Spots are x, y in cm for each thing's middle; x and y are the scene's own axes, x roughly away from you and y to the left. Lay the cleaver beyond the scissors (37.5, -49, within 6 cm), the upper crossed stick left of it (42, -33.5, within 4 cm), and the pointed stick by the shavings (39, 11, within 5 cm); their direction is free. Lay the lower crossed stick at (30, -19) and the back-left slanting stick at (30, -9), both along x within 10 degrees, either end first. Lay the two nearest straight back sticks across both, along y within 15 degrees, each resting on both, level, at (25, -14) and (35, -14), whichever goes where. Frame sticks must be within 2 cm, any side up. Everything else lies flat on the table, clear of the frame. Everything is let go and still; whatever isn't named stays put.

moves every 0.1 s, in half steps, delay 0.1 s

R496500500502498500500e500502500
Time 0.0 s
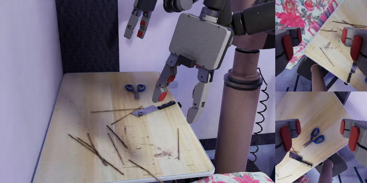C525 R492602651467594498557521580105e538557628 L520604444472596496430483569105e557557475

R490506497506494501500e502512500
R477508489512486501500e502520498
R465512477516480502500e504528497
R459518461520472504500e509536495
R459526440522466505500e511544493
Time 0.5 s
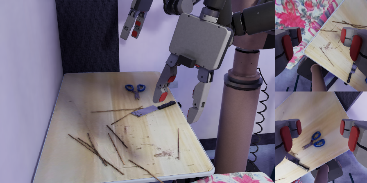C525 R484601647463593502545516588104e539561628 L520604444472596496430483569105e557557475

R464536417522460503500e513546494
R477550392520454500500e517548492
R498568373517450496500e521550491
R524584358515448492500e526550489
R553596349513448490500e528550487
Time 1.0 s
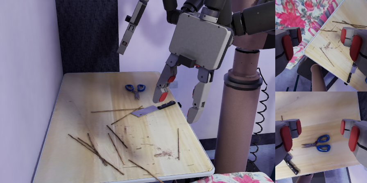C525 R477612618459591501504501600105e543572626 L520604444472596496430483569105e557557475

R583604351510448485500e532550488
R610608360508450483500e534546488
R626606375506454481500e534542488
R636598398507460479500e534536488
R635584420504466480500e531530490
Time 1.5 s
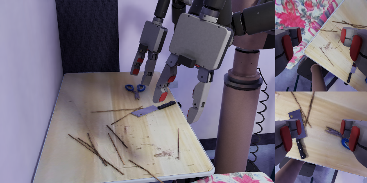C525 R501637580473596491458497591106e551583623 L520604444472596496430483569105e557557475

R618568442504472482500e527526493
R591552465504480486500e521518495
R557532483503490492500e512512498
R525516497e506506499
R507508505
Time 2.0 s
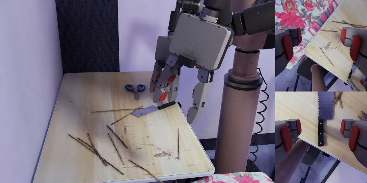C525 R524650567485598488441501581106e556588621 L520604444472596496430483569105e557557475

R505506507
R503506506
R503506504
R503508504
R503504504
R502502502
hold
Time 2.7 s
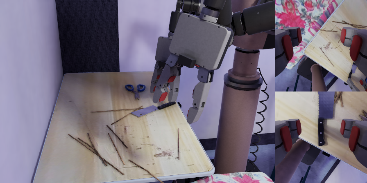C525 R524650568486598489441501581106e556589621 L520604444472596496430483569105e557557475

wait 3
R500502500500500500460
R500504500500500500460
R500506500500500500475
R500506502500500500473
R500504500e489498511
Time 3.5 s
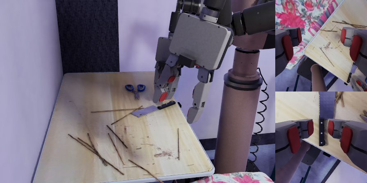C525 R525651567486598488441501581036e556589621 L520604444472596496430483569105e557557475

R500504500500500500508e487496510
R498504502
R500506502
R500506502
R500506500
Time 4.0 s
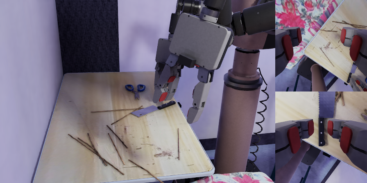C525 R525652567486598489441501581039e555589623 L520604444472596496430483569105e557557475

R500504500
R500504500
R500506500
R500506500
R500506502
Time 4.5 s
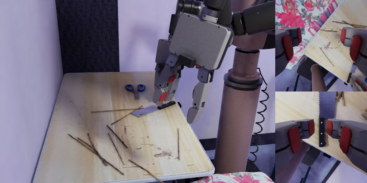C525 R525653567486598488441501581039e555589623 L520604444472596496430483569105e557557475

R500504502
R500504500
R500506500
R500506500
R502506500
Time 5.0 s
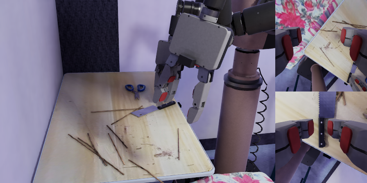C525 R525654567486598488441501581039e555590624 L520604444472596496430483569105e557557475

R502506500
R500506502
R500504502
R500504500
R500506500
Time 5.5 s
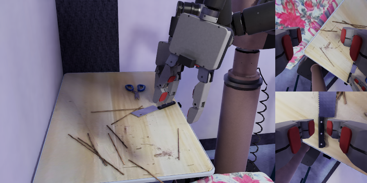C525 R525656567486598488441501581039e555591624 L520604444472596496430483569105e557557475

R500506500
R500506500
R500504500
R500504502
R500506502
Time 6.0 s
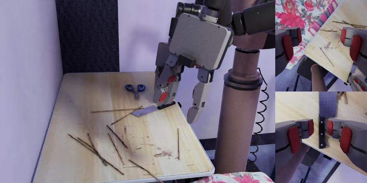C525 R525657567486598488441501581040e556591625 L520604444472596496430483569105e557557475

R500506500
R500506500
R500506500
R500506502
R500504502
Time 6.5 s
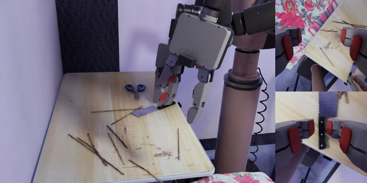C525 R525658567486598488442501581038e556592625 L520604444472596496430483569105e557557475

R500504500
R500506500
R500506500
R500504500
R500506502e511504493
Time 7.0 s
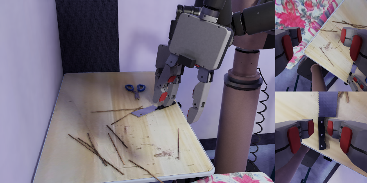C525 R525659567486598488442501581041e556592626 L520604444472596496430483569105e557557475

R502506502e511506493
R504506499
R500504500
R500504500
R500504500
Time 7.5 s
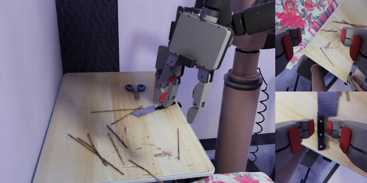C525 R525661568486598489442501581038e557594626 L520604444472596496430483569105e557557475

R500504500
R500506500
R500506502
R500506502
R500504500
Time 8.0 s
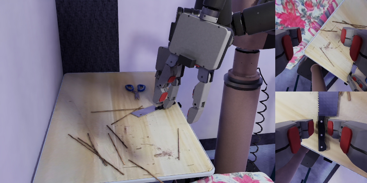C525 R525662567486598488442501581041e558594626 L520604444472596496430483569105e557557475

R500504500
R500504500e509504493
R500504500e511504493
R502504498
R500504500
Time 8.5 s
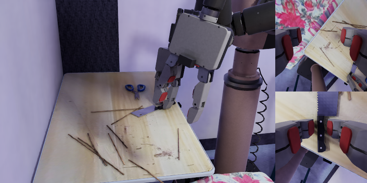C525 R525663568485598489442501581038e559595626 L520604444472596496430483569105e557557475

R500504500
R500504502
hold
hold
R500502500
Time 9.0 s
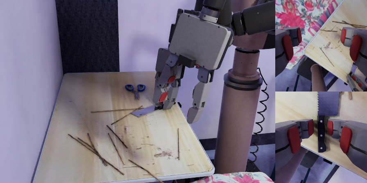C525 R525663568486598489442501581041e559595626 L520604444472596496430483569105e557557475

hold
hold
R500502500
hold
R500502500
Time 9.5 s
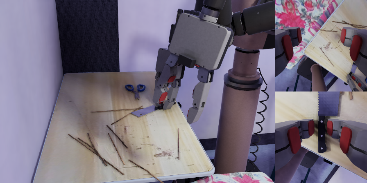C525 R525664567486598488442501581038e559595626 L520604444472596496430483569105e557557475

hold
R500502500e509502493
R500502500e509502493
R502504498
hold
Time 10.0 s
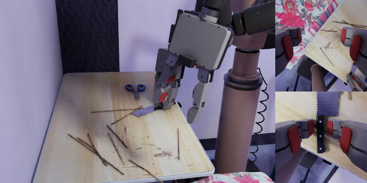C525 R525664568485598489441501581040e560596625 L520604444472596496430483569105e557557475

hold
R500502500
R500500500
hold
R500500500
R500498502
R500496502
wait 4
R500500502500500500477
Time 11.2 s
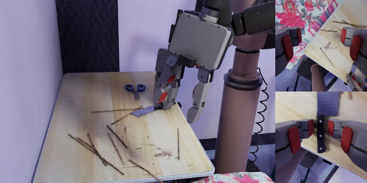C525 R525664568485598489442501581040e560596625 L520604444472596496430483569105e557557475

R500502500500500500477
R500504500
R500504500500500500505
R500504500
R500504500
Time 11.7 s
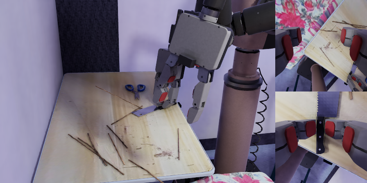C525 R525664567485598488442501581015e561596625 L520604444472596496430483569105e557557475

hold
hold
R500494502
R500486502
R500466500
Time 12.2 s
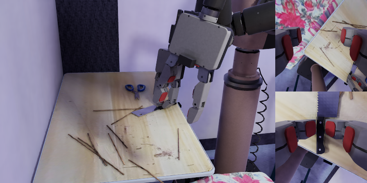C525 R525664568486598489442501581015e560595625 L520604444472596496430483569105e557557475

R500450500
R490442503
R481442510
R478442511
R478444511
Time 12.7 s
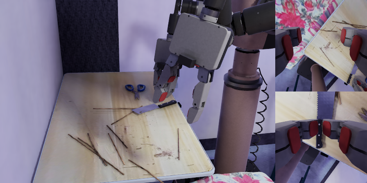C525 R523651570486598489442501581014e557590622 L520604444472596496430483569105e557557475

R485466506e473476507
R496490500e482490512
R498500504
hold
hold
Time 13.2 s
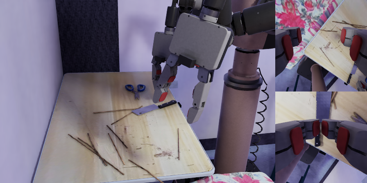C525 R521645571486598488441501581015e553586622 L520604444472596496430483569105e557557475

hold
hold
hold
hold
hold
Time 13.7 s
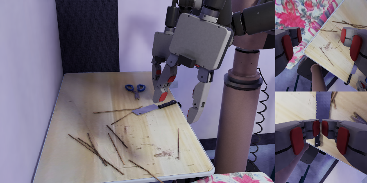C525 R521645571486598488441501581015e553586622 L520604444472596496430483569105e557557475

hold
hold
hold
hold
hold
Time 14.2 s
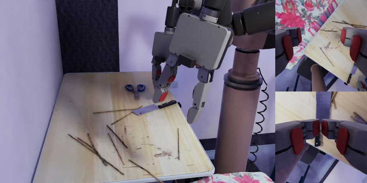C525 R521645571486598488441501581014e553586622 L520604444472596496430483569105e557557475

hold
hold
hold
hold
hold
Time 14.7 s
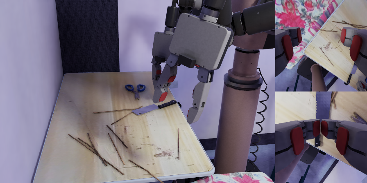C525 R521645571486598488441501581014e553586622 L520604444472596496430483569105e557557475

hold
hold
hold
hold
hold
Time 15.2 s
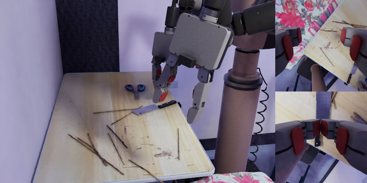C525 R521645571486598488441501581014e553586622 L520604444472596496430483569105e557557475

hold
hold
hold
hold
hold
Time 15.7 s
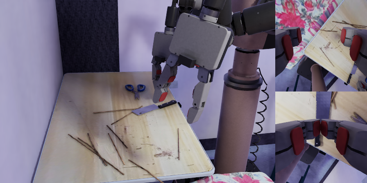C525 R521645571486598488441501581014e553586622 L520604444472596496430483569105e557557475

hold
hold
hold
hold
hold
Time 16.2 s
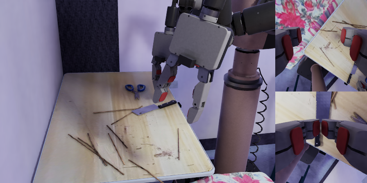C525 R521645571486598488441501581015e553586622 L520604444472596496430483569105e557557475

hold
hold
hold
hold
hold
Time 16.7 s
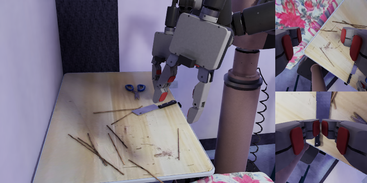C525 R521645571486598488441501581015e553586622 L520604444472596496430483569105e557557475

hold
hold
hold
hold
hold
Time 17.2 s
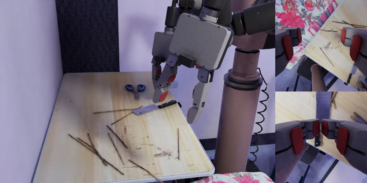C525 R521645571486598488441501581015e553586622 L520604444472596496430483569105e557557475

hold
hold
hold
hold
hold
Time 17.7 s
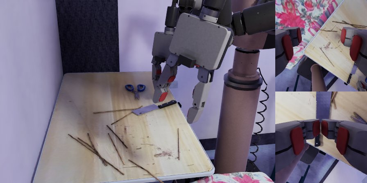C525 R521645571486598488441501581014e553586622 L520604444472596496430483569105e557557475

hold
hold
hold
hold
hold
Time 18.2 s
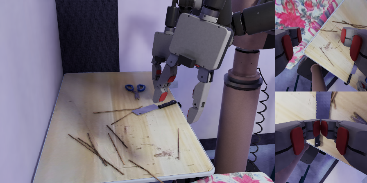C525 R521645571486598488441501581014e553586622 L520604444472596496430483569105e557557475

hold
hold
hold
hold
hold
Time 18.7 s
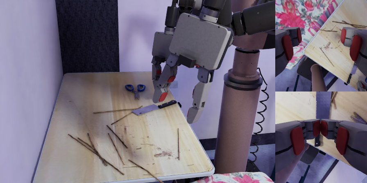C525 R521645571486598488441501581014e553586622 L520604444472596496430483569105e557557475

hold
hold
hold
hold
hold
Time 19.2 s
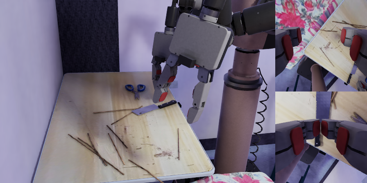C525 R521645571486598488441501581015e553586622 L520604444472596496430483569105e557557475

hold
hold
hold
hold
hold
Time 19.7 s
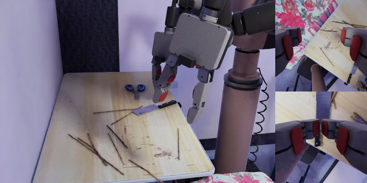C525 R521645571486598488441501581016e553586622 L520604444472596496430483569105e557557475

hold
hold
hold
hold
hold
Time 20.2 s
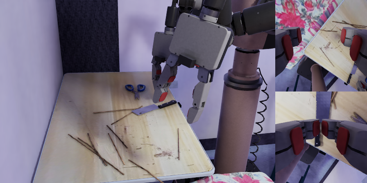C525 R521645571486598488441501581015e553586622 L520604444472596496430483569105e557557475

hold
hold
hold
hold
hold
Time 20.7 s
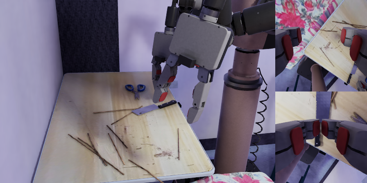C525 R521645571486598488441501581014e553586622 L520604444472596496430483569105e557557475

hold
hold
hold
hold
hold
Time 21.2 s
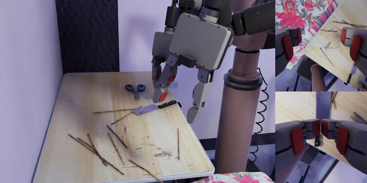C525 R521645571486598488441501581014e553586622 L520604444472596496430483569105e557557475

hold
hold
hold
hold
hold
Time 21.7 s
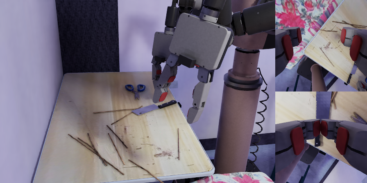C525 R521645571486598488441501581014e553586622 L520604444472596496430483569105e557557475

hold
hold
hold
hold
hold
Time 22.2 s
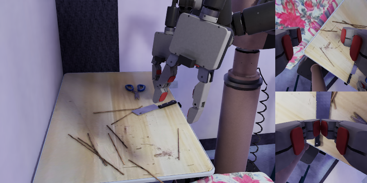C525 R521645571486598488441501581015e553586622 L520604444472596496430483569105e557557475

hold
hold
hold
hold
hold
